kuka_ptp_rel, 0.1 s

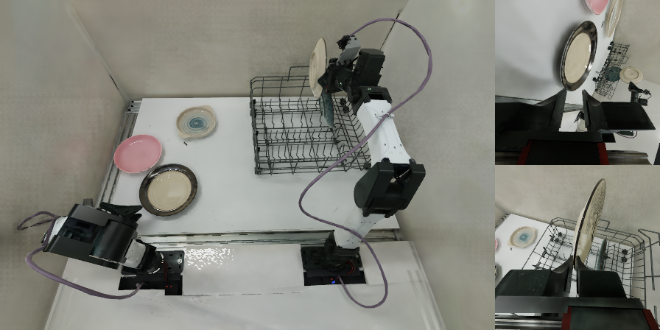R joints -4 102 103 -20 -23 -5, 532 -284 332, 90 32 -31, 32 -95 -5, 5. L joints 76 76 32 -59 57 19, 156 367 87, 78 -33 -54, 48 -25 84, 35. Camera -116 0 857, 51 -3 -86, -3 -100 1

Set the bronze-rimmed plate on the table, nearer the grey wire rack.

R: PTP_REL {A1 -0.16, A2 0.27, A3 0.17, A4 -0.02, A5 -0.17, A6 0.39}
R: GRIP(0.0)
L: PTP_REL {A1 0.69, A2 0.86, A3 0.02, A4 0.43, A5 -0.22, A6 0.40}
